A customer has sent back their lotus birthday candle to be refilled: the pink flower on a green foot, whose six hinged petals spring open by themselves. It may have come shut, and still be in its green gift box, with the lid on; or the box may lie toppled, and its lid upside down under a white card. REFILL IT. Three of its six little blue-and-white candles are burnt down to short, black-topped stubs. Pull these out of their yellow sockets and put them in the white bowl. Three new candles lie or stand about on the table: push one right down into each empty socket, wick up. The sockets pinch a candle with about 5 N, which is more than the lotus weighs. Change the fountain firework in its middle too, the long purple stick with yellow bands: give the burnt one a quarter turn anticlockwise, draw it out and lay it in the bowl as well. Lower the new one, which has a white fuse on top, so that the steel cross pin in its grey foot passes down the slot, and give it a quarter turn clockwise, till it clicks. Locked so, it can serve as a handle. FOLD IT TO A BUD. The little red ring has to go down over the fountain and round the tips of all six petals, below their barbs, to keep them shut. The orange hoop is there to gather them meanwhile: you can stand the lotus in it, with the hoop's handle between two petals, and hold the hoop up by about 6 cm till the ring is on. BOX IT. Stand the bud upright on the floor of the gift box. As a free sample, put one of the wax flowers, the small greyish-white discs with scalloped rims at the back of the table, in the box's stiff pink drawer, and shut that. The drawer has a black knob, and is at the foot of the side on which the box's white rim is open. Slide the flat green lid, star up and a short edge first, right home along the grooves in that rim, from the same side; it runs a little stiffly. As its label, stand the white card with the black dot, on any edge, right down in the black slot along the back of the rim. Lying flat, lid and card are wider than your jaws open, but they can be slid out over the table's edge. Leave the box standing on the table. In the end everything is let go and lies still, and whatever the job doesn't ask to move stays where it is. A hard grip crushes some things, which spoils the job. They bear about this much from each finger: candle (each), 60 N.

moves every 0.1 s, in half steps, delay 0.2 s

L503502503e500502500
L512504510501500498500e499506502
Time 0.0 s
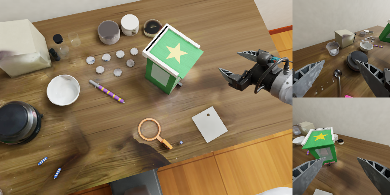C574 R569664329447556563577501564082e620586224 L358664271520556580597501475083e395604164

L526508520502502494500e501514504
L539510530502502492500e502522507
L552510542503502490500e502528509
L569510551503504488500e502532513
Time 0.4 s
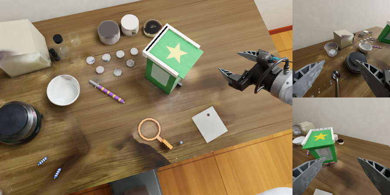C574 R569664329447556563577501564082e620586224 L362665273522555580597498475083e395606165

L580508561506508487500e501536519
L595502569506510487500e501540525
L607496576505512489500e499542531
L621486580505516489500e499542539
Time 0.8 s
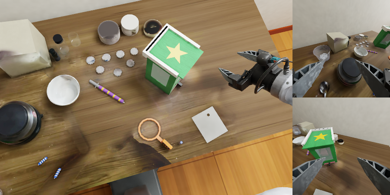C574 R569664329447556563577501564082e620586224 L376668284529552581595491472083e396612168

L631478581505518489500e497542545
L637468581509520492500e496538551
L645460575508524494500e496534557
L650452566507526498500e494528563
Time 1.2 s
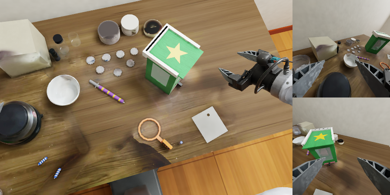C574 R569664329447556563577501564082e620586224 L401666299541547578591484461083e395621176

L648446557508526500500e494522565
L646444544507528504500e493516567
L639446531507528506500e493508567
L631446523508526509500e494502565
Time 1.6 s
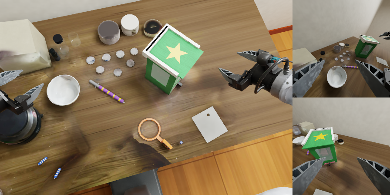C574 R569664329447556563577501564082e620586224 L431658312555544571582485445083e394626188

L618454511507524510500e495498561
L606458501507524512500e494492557
L588464496507520512500e494490550
L573470494507516512500e496488543
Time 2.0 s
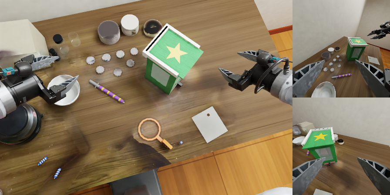C574 R569664329447556563577501564082e620586224 L456649315564546562572492431083e393626201

L556480493505514510500e496490534
L541484493504510507500e499492527
L524490496501506504500e499494516
L511494497e500498508
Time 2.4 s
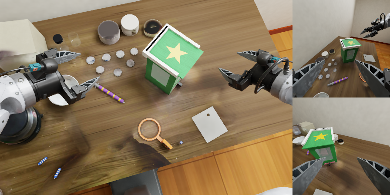C574 R569664329447556563577501564082e620586224 L469644314567549556565500424083e392624208

hold
hold
hold
hold
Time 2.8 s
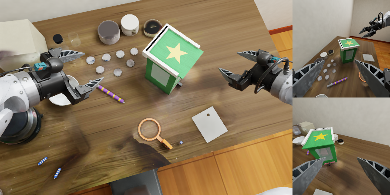C574 R569664329447556563577501564082e620587224 L472643313567549555563501422083e392624211

R491526493499496498488 L524508519499502504483
R481552488497492497488 L546516536495504509483
R476566483495490496493 L560514544493506509491
R484542489497494497500 L539504530
R484542489497494497486 L537504529497504503483
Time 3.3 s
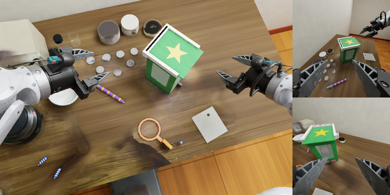C574 R567670327445557561575501566071e620587228 L477646318566554552562501421066e395626218

R481554488497492495487 L545516538495504509483e525492565
R476566483495490495494 L558514544495506509492e532486578
R482542489497492497500 L536508527496504505500
R482544489497492497486 L535508529496502505483
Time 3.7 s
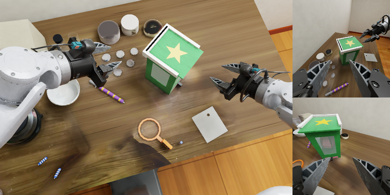C574 R564680325444560557572500570058e620589234 L486648325565559549559501419050e401627231

R479556488497492497486 L545516540493502509483
R474566480493490496493 L558514544495506509491e542472572
R483542487495492496500 L538508528496504505500e522470548
R482542491497492497487 L533510530498504508483
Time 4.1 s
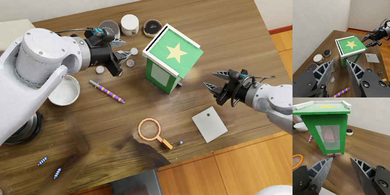C574 R560690323443562553568500573045e619591242 L495651332563564545557501418033e408626242

R480556490499492496487 L545516540495504509483
R475562485497490495494 L555514541493504509492
R481544488495492496500 L538508528496504505500
R480532498496496499494 L529508523498504506483e526468532
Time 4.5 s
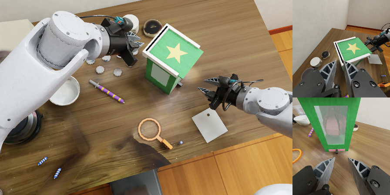C574 R556700321442565549564499577033e617594250 L504654339561568540555501416017e415621253

R480528505498498499494 L526510524498502506483e526464532
R478526504 L523506523498502506500
R482522503 L520506518
R487518502500498500500 L516504515499500504500
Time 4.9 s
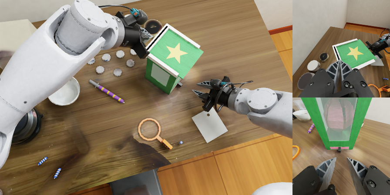C574 R552706321441566546562500579027e614598257 L510656343559571537553500415000e422616260

R489516501 L513504512e516478517
R491512502 L512502510499502504500e513474514
R494510500499498498500 L505504512
R495510503 L508502509
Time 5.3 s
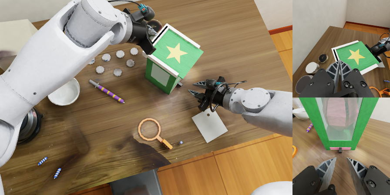C574 R550709322441566546561500579027e612600261 L514657346558573536553500415000e426613263

R495508503 L506502508
R493508502 L506502508499502502500
R496508501 L507502506e507478510
R498504499 L503500505e502482507
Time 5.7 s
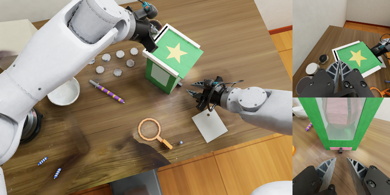C574 R549711323441567545560499580027e611601262 L515658347558574535552500415000e428611265

L497500503
hold
hold
R487510509 L497514503
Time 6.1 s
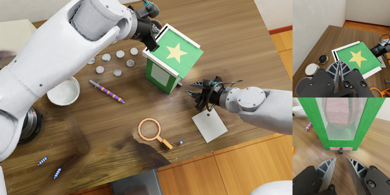C574 R548711323441567545560500580027e610601263 L516658348558574535551500414000e429609266

R474518518 L496524505
R470518518498498501500 L497528503
R475514514 L498522501
R485508508 L498512501
R488508505500498500491 L500508500e501490504
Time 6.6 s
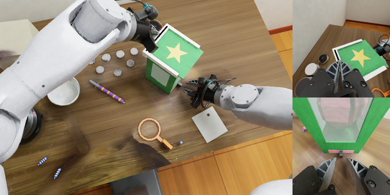C574 R544714326441567545560501580027e608604267 L515661349557574535551501414000e430609266

R491510508500500500491 L500508500e501488504
R490510507 L495506503
R490508505 L495504503
R492506506 L498502501
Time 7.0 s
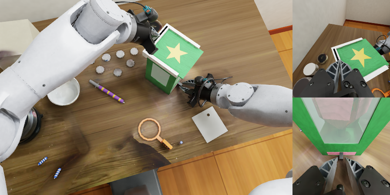C574 R542716327441567544560501580019e606605269 L515663348558574534551500414000e430609266

R495504505 L498504501
R495502503502500501482 L498508501
R498500501502500501482 L496512501
R498500501500498500491 L496510501
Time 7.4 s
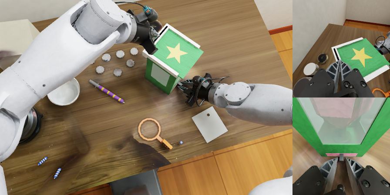C574 R541717328441567544560501580014e604606270 L515664349557574535551501414000e430609266

R498500501500498500491 L498504499
R499500502500500500491 Le501490502
R498500499 Le501490502
L496502501
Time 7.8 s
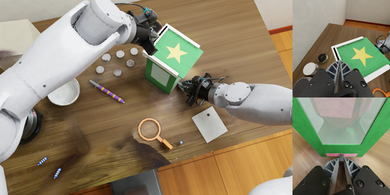C574 R541717328440567544560501580010e604606271 L515665348558574535551500414000e430609266

L496502501
L496502501
L496502501
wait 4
L498506499
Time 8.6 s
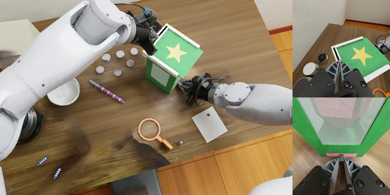C574 R541717328440567545560500580010e604606270 L515665348558574535551501414000e429608266

L498508499
R516500488 L498508499
R532500476 L498508499
R540502470 L498508499
R535502473 L498508499
R529502477 L498508499
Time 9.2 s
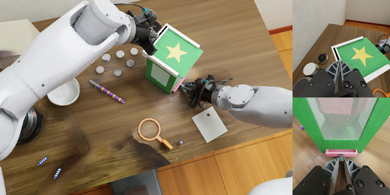C574 R544717325440567545560500580010e606606269 L515665349558574535551501414000e429608266

R519502485 L498508499
R516502488 L499508498
R518502487 L499508498
R518502487 L499508498e503490503
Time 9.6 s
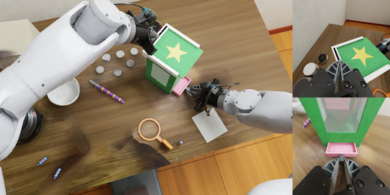C574 R548717322440567545560500580010e608605266 L515665349558574535551501414000e429608266

R516502488 L499508498e503490503
R513502489 L497508497
R513502489 L499508498
R513502489 L499508498
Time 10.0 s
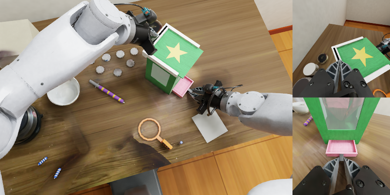C574 R551717321440567545560500580010e609604265 L515665349558573535551501414000e429607266

R513502489 L499508498
R511502491 L499508498
R508502494 L499508498
R505502495 L499508498
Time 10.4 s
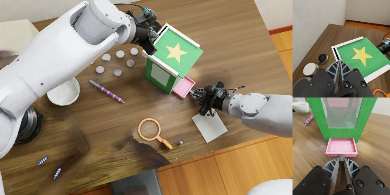C574 R552717320440567545560500580010e609604264 L515665349558574535551501414000e429606266

R505502495 L499508498
R505502495 L499508498
R505502495 L499508498
R503502497 L499508498
R503502497 L499508498
L499508498
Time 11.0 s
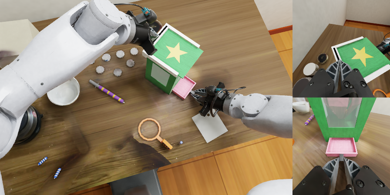C574 R553717319440567545560500580010e609603264 L515665349558574535551501414000e429606266

L499508498
L499508498
L499508498
R500502500500500500514 L499508498
R500502500500500500513 L499508498
R499500502500500500509 L499508498
R495494509 L499508498
R495494509 L499508498
R495494509 L499508498
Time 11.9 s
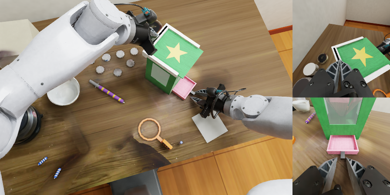C574 R553718318441568544560501580021e610603263 L515665349558574535551501414000e429606266

R505454504 L499508498
R516416494 L499508498
R489428495506508502500 L499508498
R455458491506514502500 L499508498
R429474478503512503500 L499508498
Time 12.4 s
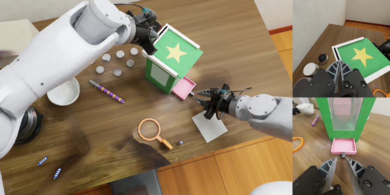C574 R555710315441568543560501580021e614599257 L515665349558574535551501414000e429606266

R449480488503508503500 L499508498
R449484483501508502506 L499508498
R438484482501512502506 L499508498
R422480474501510504500 L499508498
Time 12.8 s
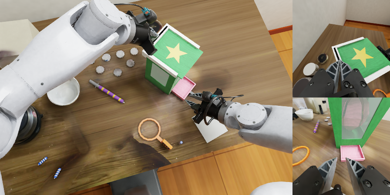C574 R545706311445568549567500574023e615597255 L515665349558574535551501414000e429606266

R444486484501506502500 L499508498
R443486490501508502500 L499508498
R435486496501514502500 L499508498
R415484490501512504500 L499508498
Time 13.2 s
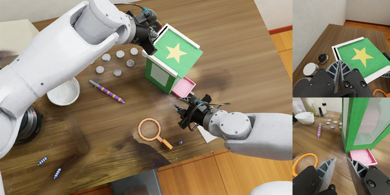C574 R534704307449567554573499569027e613599258 L515665349558574535551501414000e429606266

R437488494503506505500 L499508498
R434488504503506505509 L499508498
R432490518502514501509 L499508498
R412486516501514504505 L499508498
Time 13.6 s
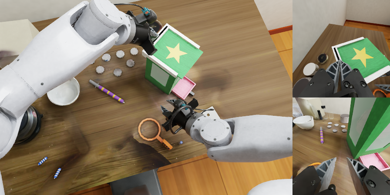C574 R523703305454567559579500562029e608605266 L515665349558574535551501414000e429606266

R435490510503508505500 L499508498
R438492520503508505506 L499508498
R438496536502514501506 L499508498
R423492542503512503500 L499508498
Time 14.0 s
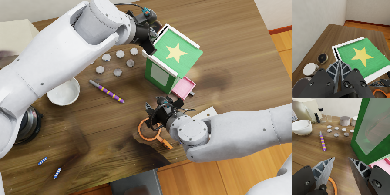C574 R511702308460566563584500554037e599611275 L515665349558574535551501414000e429606266

R442492527503508505500 L499508498
R447494531503510503505 L499508498
R444500544502514501505 L499508498
R429496550503512503500 L499508498
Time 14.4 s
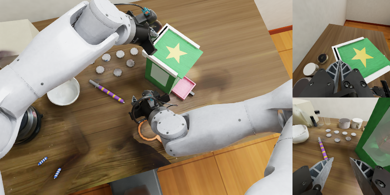C574 R501702314465566567589499546042e588618281 L515665349558574535551501414000e429606266

R448494535503508503500 L499508498
R456502537501508502500 L499508498
R456512552501512502500 L499508498
R450510558503514503500 L499508498
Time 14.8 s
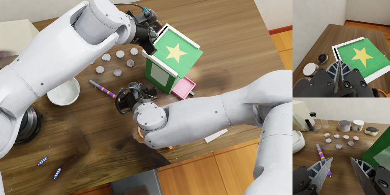C574 R491704322471565570592499539045e578622285 L515665349558574535551501414000e429606266

R461504541501510502500 L499508498
R472506533501506502505 L499508498
R479510536501506502505 L499508498
R484510535501506502500 L499508498
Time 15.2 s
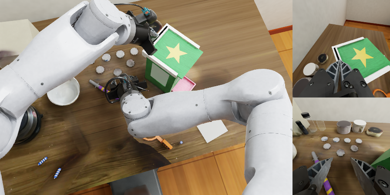C574 R485707331476565572595499532046e569626287 L515665349558574535551501414000e429606266

R485506529 L499508498
R489504524502504501500 L499508498
R490502520 L499508498
R489500516 L499508498
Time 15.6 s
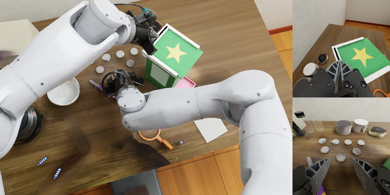C574 R482710336477565573595499530050e565628287 L515665349558574535551501414000e429606266

R491500516499504502500 L499508498
R492498514 L499508498
R490496514 L499508498
R492498514 L499508498
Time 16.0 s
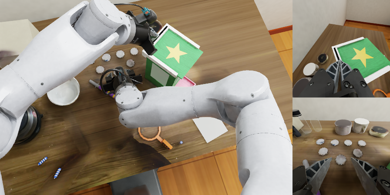C574 R482711338479565573596499528050e562629287 L515665349558574535551501414000e429606266

R492498512 L499508498
R495496509 L499508498
R494494507 L499508498
R496494507 L499508498
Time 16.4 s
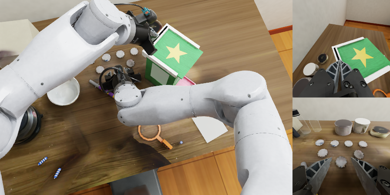C574 R481712340479565573596499528050e561629287 L515665349558574535551501414000e429606266

R496494505 L499508498
R496494505 L499508498
R496492505 L499508498
R496492505 L499508498
R496492505 L499508498
R496492505 L499508498
R496492505 L499508498
R496494505 L499508498
R497496503 L499508498
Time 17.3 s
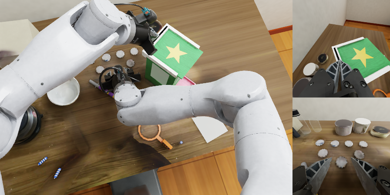C574 R481712340479565573596500528050e561629287 L515665349558574535551501414000e429606266

R498498501 L499508498
L499508498
L499508498
L499508498
L499508498
R501512502500502500496 L499508498
R501522502 L499508498
R501526496 L499508498
